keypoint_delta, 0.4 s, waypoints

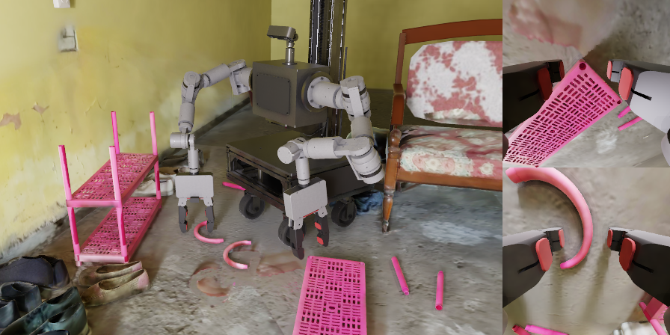R -264 1019 1927, 0 100 1, -100 0 -1, 106. L 244 926 1579, 14 99 5, 85 -15 50, 106. Camera 1042, 0 34 94, 100 0 0

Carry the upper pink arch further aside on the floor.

R500502501500500497500500499 L500500500496500497503499501
